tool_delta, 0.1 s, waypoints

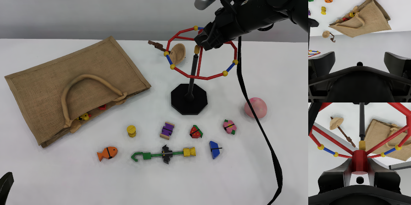R 108 422 456, -49 76 43, -66 1 -75, 26. L -294 397 118, 8 51 86, -99 -3 11, 99. Camera 698, -2 84 54, 100 2 0

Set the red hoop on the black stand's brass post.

R497505506499499499474 L500500500
